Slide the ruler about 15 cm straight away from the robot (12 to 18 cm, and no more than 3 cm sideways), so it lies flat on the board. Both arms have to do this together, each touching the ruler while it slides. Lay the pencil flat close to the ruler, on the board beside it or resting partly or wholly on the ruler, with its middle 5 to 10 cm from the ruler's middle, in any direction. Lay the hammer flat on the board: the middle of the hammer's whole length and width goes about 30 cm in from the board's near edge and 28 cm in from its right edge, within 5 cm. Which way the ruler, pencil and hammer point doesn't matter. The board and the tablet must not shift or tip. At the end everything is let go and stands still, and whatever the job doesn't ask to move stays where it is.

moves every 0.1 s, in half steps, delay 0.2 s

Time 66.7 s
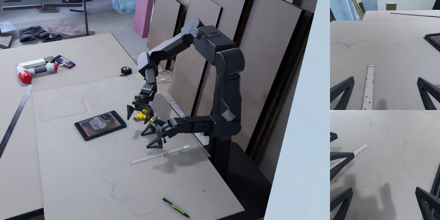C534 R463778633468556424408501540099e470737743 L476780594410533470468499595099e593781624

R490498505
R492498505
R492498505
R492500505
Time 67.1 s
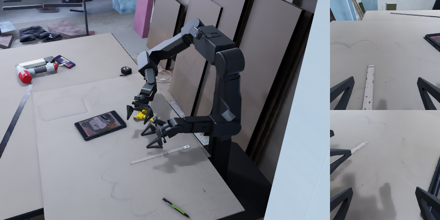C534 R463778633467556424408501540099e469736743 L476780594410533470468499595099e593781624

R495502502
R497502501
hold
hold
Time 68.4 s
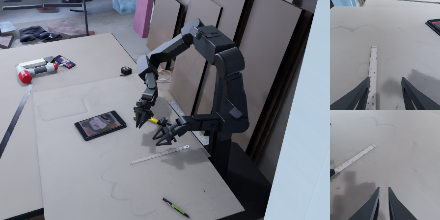C534 R467781620471556422407501536000e470738731 L492785598416545469465499594049e607778629

R536508430496492500500 L568502512503498491500
R536512432497492501500 L571502511502498488500
R536514432497492501500 L569502508502496488500
R537516435497490501500 L569502508502496490500
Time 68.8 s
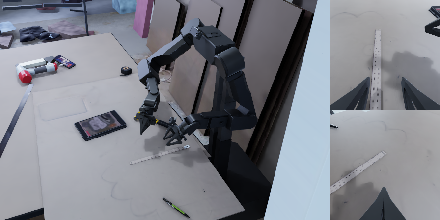C534 R472782608474553420405501531000e472740720 L506788601421553469464499593049e619774633

R536518437497492501500 L563502508501498492500
R531522445497494501500 L555502507503498492500
R528518457497494501500 L537498503502498494500
R524520468 L526494499
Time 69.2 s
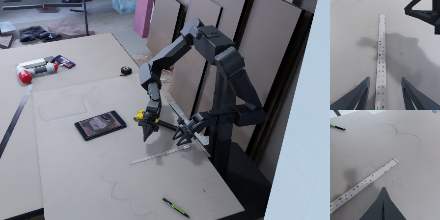C534 R477784598477552418404500527000e474741711 L516790604425559469462500592049e627770637

R524518470498496499500 L520492499499500497500
R526516471498494499500 L518496498
R526514475 L512494496
R525510479 L512496496
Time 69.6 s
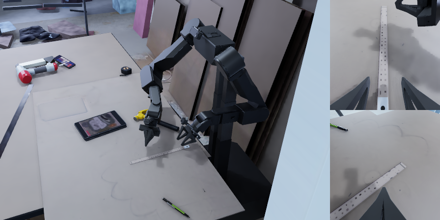C534 R479787592479551416403500524000e476741705 L521790605428562469461500592049e632768638

R525510479498496499500 L510494497
R527510478 L506494496
R524510481 L502492494
R524508481498496499500 L502492494
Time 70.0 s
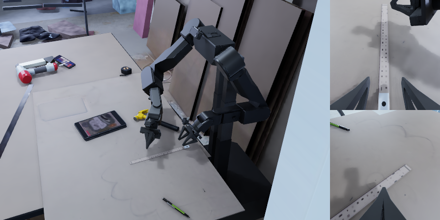C534 R480789590479550416403500524000e478742702 L523791605428562469461500592049e633767639

R524506486 L501492496
R521504490 L502492494
R520504492 L501494496
R520502492
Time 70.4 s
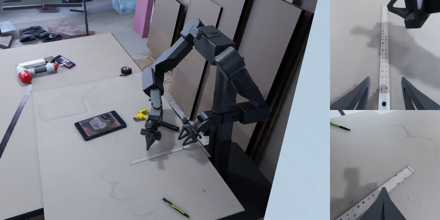C534 R480790588480550416403500523000e478742701 L523790604427561469461500592049e633767638

R520502492
R522502491
R517500494
R510500495
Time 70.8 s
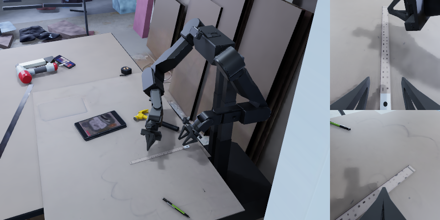C534 R481790588480550416403500523000e479742701 L523790604427561469461501592049e633767638

hold
hold
R503504499 L502506501
R503510497 L500512500
R501512496 L502516501
